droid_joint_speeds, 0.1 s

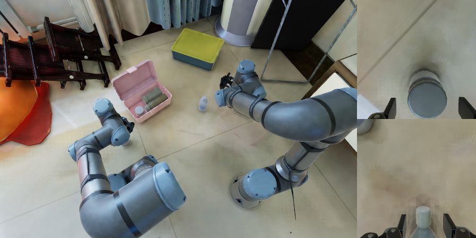R joints -74 -101 -121 -48 90 -41, 489 -297 44, 0 0 -100, 84 -54 0, 51. L joints -58 -65 -147 -57 90 147, 287 323 71, 0 0 -100, -91 42 0, 80. Camera -150 27 1075, 47 -1 -88, -3 -100 -1

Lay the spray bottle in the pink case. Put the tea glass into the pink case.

[0.00, -0.01, -0.01, 0.02, 0.00, 0.05, 0.88, 0.04, -0.01, -0.01, 0.00, -0.04, 0.04, 0.55]
